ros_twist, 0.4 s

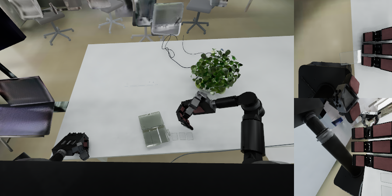R 440 -172 259, -6 99 14, -25 12 -96, 27, tips -21 93 159, -34 117 146, -39 139 124, -37 159 99. L 311 404 44, 18 -78 -60, -37 -62 69, 59, tips -24 -98 157, -23 -155 168, -26 -175 142, -26 -198 118. Base. Camera 110 -2 942, 57 3 -82, 1 -100 -2

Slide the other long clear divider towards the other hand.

right_twist: {linear: {x: 0.000, y: 0.000, z: 0.000}, angular: {x: 0.00, y: 0.00, z: 0.00}}
right_gripper: {position: 0.027}
right_thumb: {thumb_x: 0.000, thumb_y: 0.000, thumb_z: 0.000}
right_index: {index_x: 0.000, index_y: 0.000, index_z: 0.000}
right_middle: {middle_x: 0.000, middle_y: 0.000, middle_z: 0.000}
right_ring: {ring_x: 0.000, ring_y: 0.000, ring_z: 0.000}
left_twist: {linear: {x: -0.006, y: 0.030, z: 0.025}, angular: {x: 0.00, y: 0.00, z: 0.00}}
left_gripper: {position: 0.059}
left_thumb: {thumb_x: 0.000, thumb_y: 0.000, thumb_z: 0.000}
left_index: {index_x: 0.000, index_y: 0.000, index_z: 0.000}
left_middle: {middle_x: -0.003, middle_y: -0.003, middle_z: 0.003}
left_ring: {ring_x: 0.000, ring_y: 0.000, ring_z: 0.000}
cmd_vel: {linear: {x: 0.000, y: 0.000}, angular: {z: 0.000}}
